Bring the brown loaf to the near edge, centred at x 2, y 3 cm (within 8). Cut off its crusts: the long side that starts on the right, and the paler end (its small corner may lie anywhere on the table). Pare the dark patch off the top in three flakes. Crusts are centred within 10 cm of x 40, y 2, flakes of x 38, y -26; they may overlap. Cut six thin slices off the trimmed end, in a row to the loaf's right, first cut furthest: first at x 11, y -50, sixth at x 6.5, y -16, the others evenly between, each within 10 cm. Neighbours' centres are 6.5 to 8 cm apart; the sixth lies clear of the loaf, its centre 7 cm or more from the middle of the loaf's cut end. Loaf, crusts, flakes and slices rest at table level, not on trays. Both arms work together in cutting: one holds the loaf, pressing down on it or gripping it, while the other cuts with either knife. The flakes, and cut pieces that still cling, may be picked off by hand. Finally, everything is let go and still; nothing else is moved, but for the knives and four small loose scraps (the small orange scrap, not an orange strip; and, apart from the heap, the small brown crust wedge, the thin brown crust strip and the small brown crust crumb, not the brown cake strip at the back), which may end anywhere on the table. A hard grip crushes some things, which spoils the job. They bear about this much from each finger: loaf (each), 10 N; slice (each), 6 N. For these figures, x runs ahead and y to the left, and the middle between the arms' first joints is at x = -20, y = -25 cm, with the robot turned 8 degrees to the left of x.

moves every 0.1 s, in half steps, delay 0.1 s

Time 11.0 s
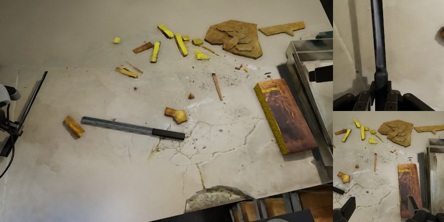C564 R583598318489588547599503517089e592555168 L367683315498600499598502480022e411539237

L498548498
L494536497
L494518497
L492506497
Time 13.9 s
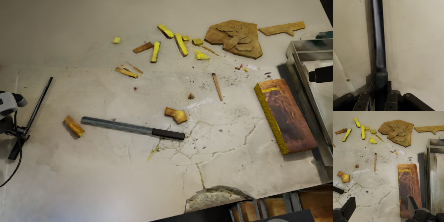C564 R584598318489588546598502519089e592554169 L367692315500600499598500479027e407543242

R555562512474454470500 L500504500500500500519
R560566516470448468500 L500484500500500500506
R560564518468444465500 L500464500
R562562521466444465500 L504426501
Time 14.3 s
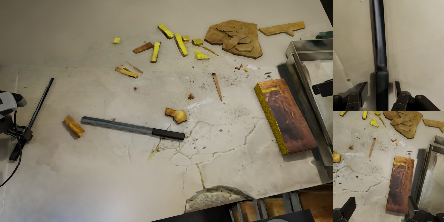C564 R591608319493594534591492540089e595548175 L366691315500600499598500479050e408543241

R562560521467444463500 L508394499
R564560521467444463500 L545392498500486500500
R564560519469444463500 L579402495500472500500
R566562517469444463500 L630440492500456500500
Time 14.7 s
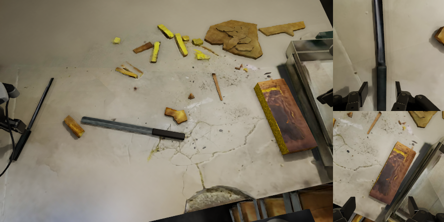C564 R601620321504598517571485569089e597538190 L371675316501600500599499483050e415537234

R568562517469446463500 L665470492500446502500
R568566519469446463500 L685490491500440502500
R569568524469444463500 L687498493500436502500
R567572525471444464500 L682496497502436502500
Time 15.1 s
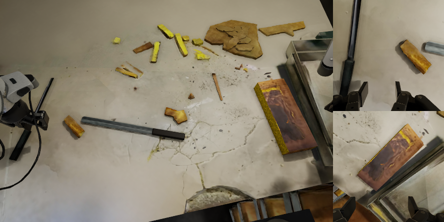C564 R611631322519598505547487587089e596532203 L398671315501600498599499511050e425531227

R565576527470444466500 L676494500504434503500
R559578526470444466500 L673492501504434503500
R555578526470444466500 L673490503504434503500
R549586527479448473500 L673490503504434503500
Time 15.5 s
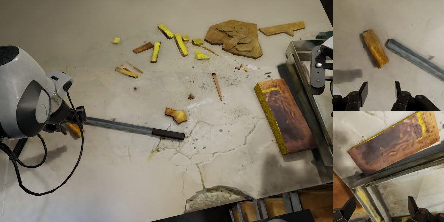C564 R620643324535594498519495598089e594528217 L428670314501600498590500543050e433530224

R547598527486454482500 L675490506504434503500
R541616522493458491500 L677490506504436501500
R539628513496460497500 L679490508504436501500
R533624509496464499500 L686492513504434501500
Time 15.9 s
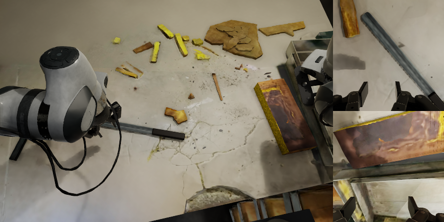C564 R625656328542591502499499600089e593527230 L452669313500600498575501566050e438529222

R527616506496468499500 L693492520504434501500
R522588505496476497500 L687508523502438500500
R515568506498484498500 L676526526500440500500
R511538508500492498500 L649550530498446500500
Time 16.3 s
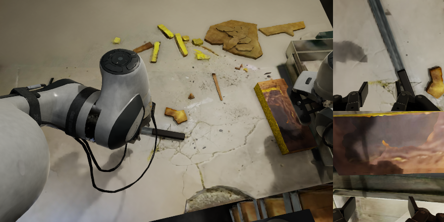C564 R629674328541591506482501598089e592528245 L485667310501600501546499589050e444530224

R509514509 L630568536498452500500
R509500511 L610576539498460500500
R509496509 L598576540500466500500
R507496507 L573564540502474502500
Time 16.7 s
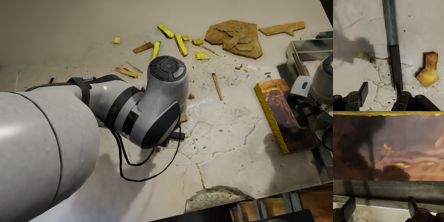C564 R629676328541591506481502598089e592529249 L502674310501600499526501597050e447534233

R507496505 L555552540502480502500
R506498503 L533536539504486503500
R504498503 L519524539504492503500
L509518536506494503500
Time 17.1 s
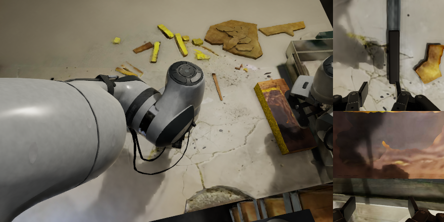C564 R630676329541591507481501598089e592529249 L509678310501600498519502598050e450538239

L506516533506496503500
L506516531506496503500
L506516529506498503500
L507516525
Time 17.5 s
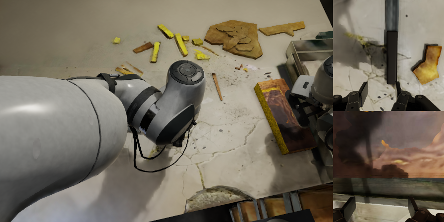C564 R630676329542591508481501598089e592529249 L509678312501600499518501598050e450538240

L508516517
L505510511
L501504504
hold
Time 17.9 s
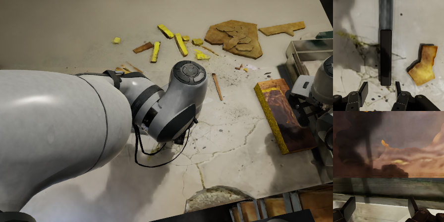C564 R630676329542591508481501598089e592529249 L510681315500600500517500599050e451540243

L498494500
L496494497
L496494497
L497494495
L497494495
L497494495
L497494495
L497494495
L497496495
L497496495
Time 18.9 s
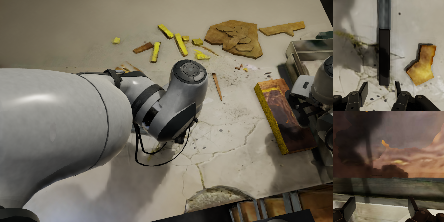C564 R630676329542591508481501598089e592529249 L510680315500600500517500598050e451540244

L497500494
L495500493
L497502495
hold
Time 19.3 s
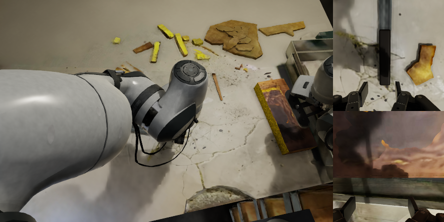C564 R630676329542591508481501598089e592529249 L510680315500600500518500598050e451540243

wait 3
R497508506 L501516504
R495514509 L503534506
R492522515 L503546506
R491528519 L509558509
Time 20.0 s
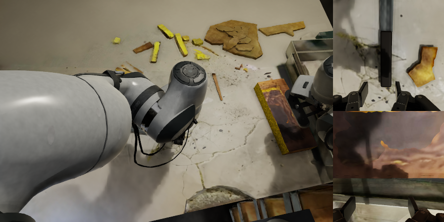C564 R630676329541591508481500598089e592529250 L509681315499600500517500598050e451540243

R493532519 L511562510
R495534520 L513562510
R498532516 L513558510
R498530512 L513552512
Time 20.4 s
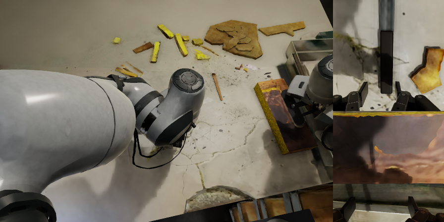C564 R629679331541591508481500598089e591530254 L508687314499600500517500598050e452542246

R499528508 L512540514
R499528506 L514530514
R499526506 L514522516
R499526506 L514518516
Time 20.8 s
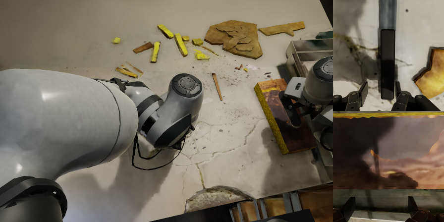C564 R628683332541591508481500598089e591531258 L508691314499600500517500598050e453544248

R501526506 L514516516
R501528504 L514516516
R501522504 L512516516498500498460
R503516505 L509512511498500498460
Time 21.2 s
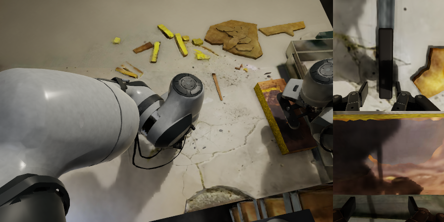C564 R628685332541591508481500598089e591532261 L509691315500600500517500598050e453545249

R503512505 L505508507498502500460
R501508504 L502502502500502500468
R502508502 L498500498500502500476
R502508502 L497500495500502500476
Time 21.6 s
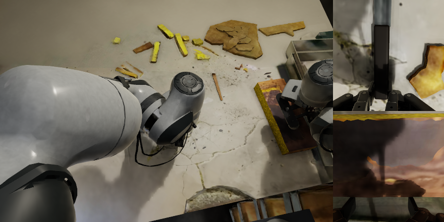C564 R628686332541591508481500598089e590533262 L510692316500600500517500599025e454546251

R502506502 L497500495500502500476
R502506502 L497500495
R500504502 L497500495
L497500495
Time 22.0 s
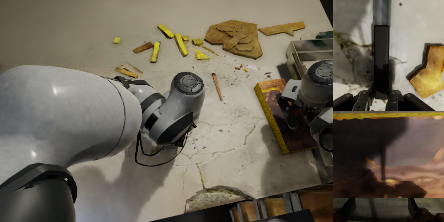C564 R629687332542591508481501598089e590533263 L510692316500600500517500598025e454546251

L497500495
L497500495
L497500495
L497500495
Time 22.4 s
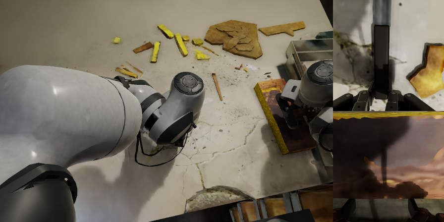C564 R629687333542591508481501598089e590534263 L510692316500600500518500598025e454546251

L497480495
L497458495
L497414495
L497372495
L481344493
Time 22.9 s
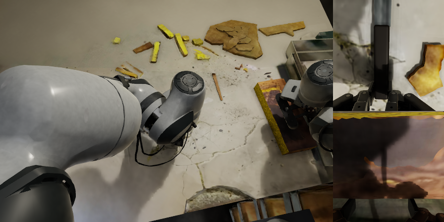C564 R629687333542591508481501598089e590534263 L510690317500600501519499598025e453545249

L463334493500500498490
R485500494502506500500 L423356489512512489490
R469502488502510500500 L391386485524526483490
R441502476500522500500 L353422482533534478490
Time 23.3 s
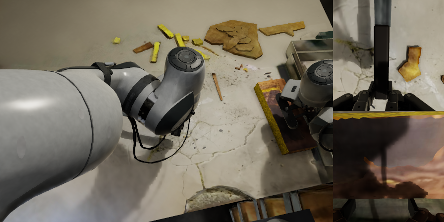C564 R629687333542590507482500598089e590534263 L506671319502600504525495597025e449536237

R410502464500534502500 L341448478535534479490
R414504466499528504500 L368462476528524486490
R394506461499532506500 L384466480526520487490
R420504463499524506500 L415464488524516489490
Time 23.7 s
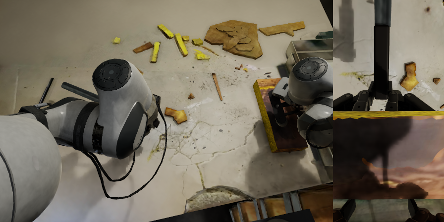C564 R622687332545589503494499600089e587533263 L485666318515597517540478589025e443530222

R409504457497530506500 L396460496530524484490
R393504455497534508500 L371458501535530481490
R375502455497540508500 L344454501542538475490
R364502461497544506500 L332450501546542472490e456488436
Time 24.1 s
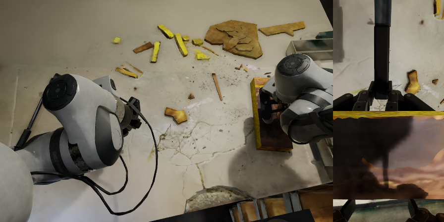C564 R613687329544590496510499599089e584533262 L470665318523594525549467581025e441528216

R363502467497544506500 L326446501550546471490e450490441
R367502480497544504500 L342444501549546468490e450492449
R374502491497544504500 L358440503549542468490e451494459
R380504504497544504500 L390440507544534472490e460496464
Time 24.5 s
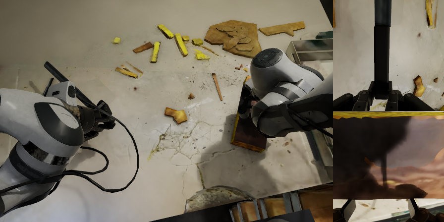C564 R594687325541590487533498594089e579533262 L449664317535588531559454566025e437527214

R383506514495544503500 L420442511538524475490
R385508527495546503500 L463446517527512481490
R382510534495546503500 L501450524518504486490
R387512541495544503500 L520454529514500490490
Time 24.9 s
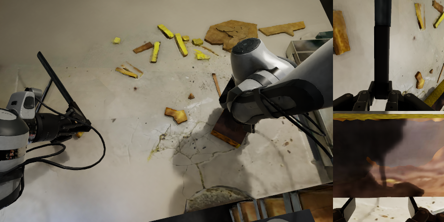C564 R579686326537590479554498584089e575535265 L434662315547581536562441552025e432527212

R391514544495542505500 L523456527513498492490
R408516538497532506500 L521458527511496491490
R423516534497526506500 L519460525511496491490
R453500518497516508472 L515464520509498493490
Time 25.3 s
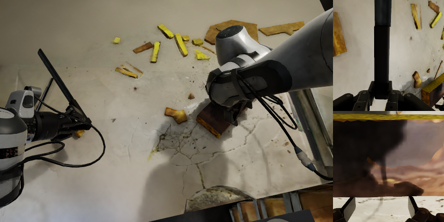C564 R568685331534590472569497572089e570538270 L435660316548579537562439550025e432527212

R475484505497508508472 L509474511507498495490
R488456511504488515474 L503486505
R496432518509468521491
R506428533508450527500 L499504496
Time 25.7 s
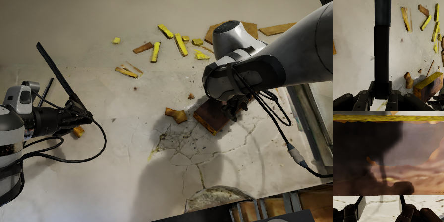C564 R566684333533590472570497571061e570539270 L437656319550576541559435548025e432527210

R516430545506440529500 L499506496
R533450551503434525500 L499506496
R543474556499432522500 L499506496
R545492559497432520500 L499506496
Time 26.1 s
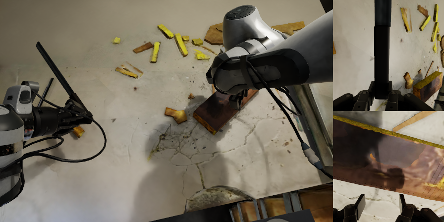C564 R567675344526595485544502590062e574535265 L437656319550576541559435548025e432527210

R544500561495432520500 L499506496
R542504564495432520500 L498504498
R539506570496430518500
R536510574496430518500
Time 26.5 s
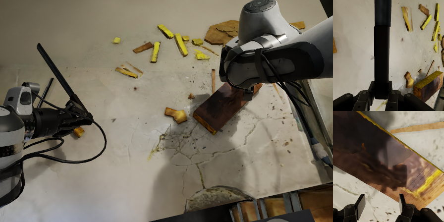C564 R573674352522597492515505599062e577535266 L437656318550576540559436548025e432527210

R532512577495432520500
R530514577495432520500
R526514578495434522500
R524514578493434523500
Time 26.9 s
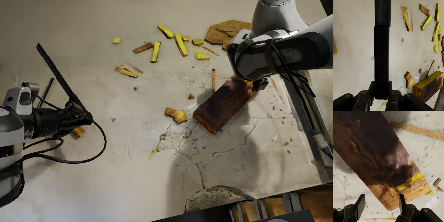C564 R579675363517599498480505598062e579537270 L437656318550576540559436548025e432527210

R521514580493434523500
R519514579495436524500
R518514577495438524500
R514512562497450522500
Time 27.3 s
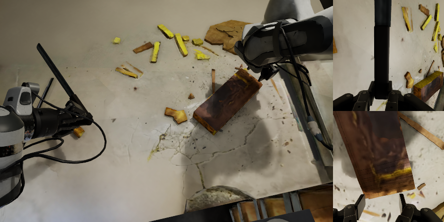C564 R584676375508600501445504584062e584541277 L437656318550576540559436548025e432527210

R507510549495460520500
R500508530496476516500
R492504515496486512500
R489502505495492509500
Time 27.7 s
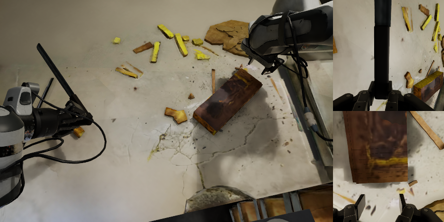C564 R587677381504600502434502575062e587544281 L437656318550576540559436548025e432527210

R488500500495494509500
R490498499495494509500
R492498497495496509500
R496500499497496508500
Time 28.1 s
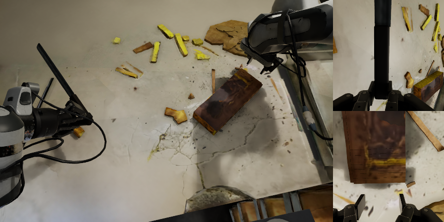C564 R586677382503600501433501574062e587545282 L437656318550576540559436548025e432527210

R498500500497496506500
hold
hold
hold
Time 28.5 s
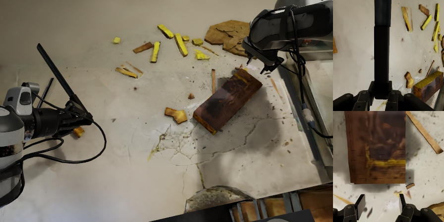C564 R585677382500600499431500573062e588545282 L437656318550576540559436548025e432527210

hold
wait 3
R506518497
R509538495
R515562494
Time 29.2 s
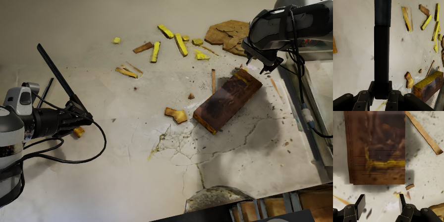C564 R585679381499600498431501573062e588546283 L437657318550576540559436548025e432527210

R519578495502498498500
R515574494
R510564489
R497538477
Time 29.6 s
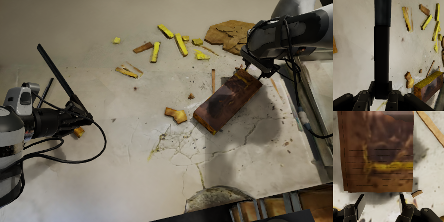C564 R586690380498600498431501573062e589550287 L437657318550577540559436548025e432527210

R486516466
R470500441505504497500
R456494421505508497500
R445488400505514495500
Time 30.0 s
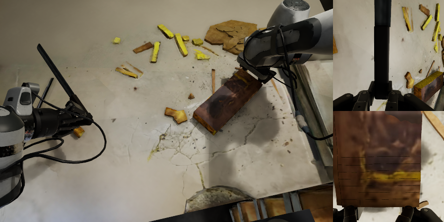C564 R584693378498600498431500573062e588550288 L437657318550577540559436548025e432527210

R432486378501516496500
R427486369501516496500
R427484369501516496500
R428484373503518496500
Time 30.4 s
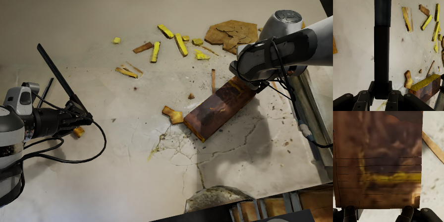C564 R576693367498600499436500577062e585546283 L437657318550577540559436548025e432527210

R428484375503518496500
R428484379503518496500
R427484381503516496500
R425484385503516496500
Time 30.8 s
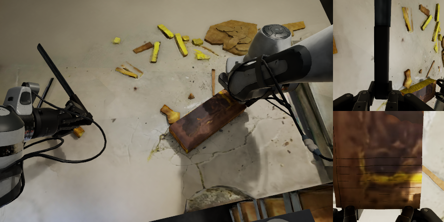C564 R564693351499600498443501582062e580541276 L437657318550577540559436548025e432527210

R425484387505516497500
R424484389505516497500
R424482391505516497500
R424482395505516497500
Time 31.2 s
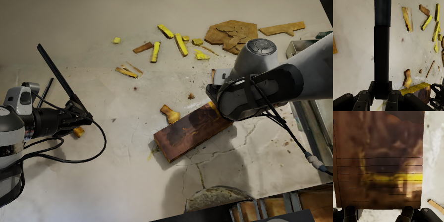C564 R554694340499600498449502586062e577538271 L437657318550577540559436548025e432527210

R421482398505516497500
R420482402506514499500
R418484406506514499500
R417484410506512499500
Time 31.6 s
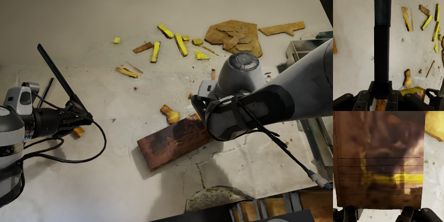C564 R540693326499600497456503590062e572535265 L437657318550577540559436548025e432527210

R417484414506512499500
R412484419508510499500
R412484421508510499500
R409484425508510499500
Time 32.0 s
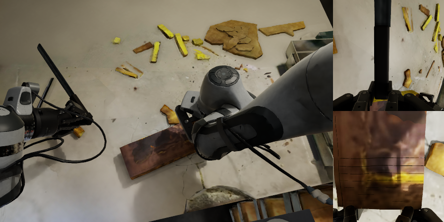C564 R528693317499600496461503592062e569535262 L437657318550577540559436548025e432527210

R411484427508510499500
R410484431508508499500
R408484435508508499500
R405486441508508499500
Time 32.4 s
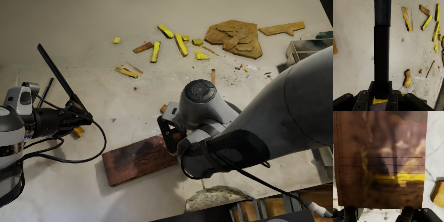C564 R515693307499600497466503594062e564535260 L437657318550577540559436548025e432527210

R403486442506508499500
R400490446506508499500
R398494450504508499500
R394498451504510499500
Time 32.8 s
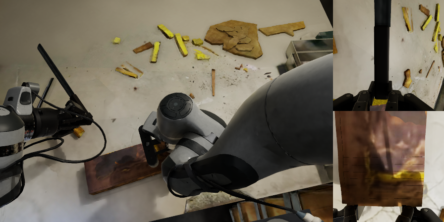C564 R500691297500600498470502596062e559535257 L437657318550577540559436548025e432527210

R391502453504510499500
R395504457506510499500
R398504460506508499500
R417504469504506501500
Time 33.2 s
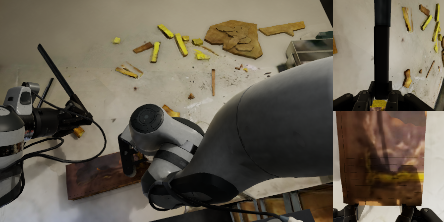C564 R485691290500600498475502597062e554537256 L437657318550577540559436548025e432527210

R433504477504506501500
R469486492504504501500
R498468502506502501500
R522430529506512501500
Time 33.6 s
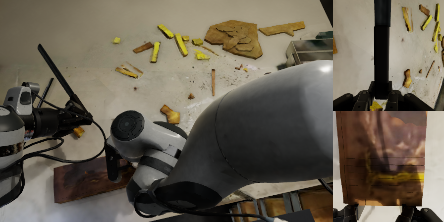C564 R480691288501600497476503597062e552538256 L437657318550577540559436548025e432527210

R539394552506520501500
R545374571506528501500
R546372577506532501500
R539392572494538503488
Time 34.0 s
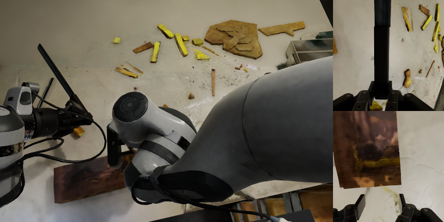C564 R483680296500600498487502599062e557535254 L437657318550577540559436548025e432527210

R532414565479542505488
R523432572469546508489
R515444581464548509500
R508452586460550511500
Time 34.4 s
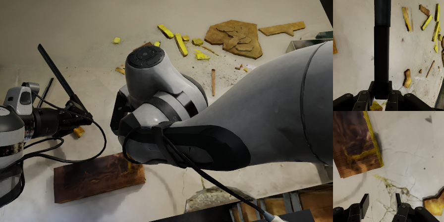C564 R487666306496599487509514599049e564532251 L437657318550577540559436548025e432527210

R501462585458552510500
R495470584458552510500
R492476586458552508500
R492474590456552508500
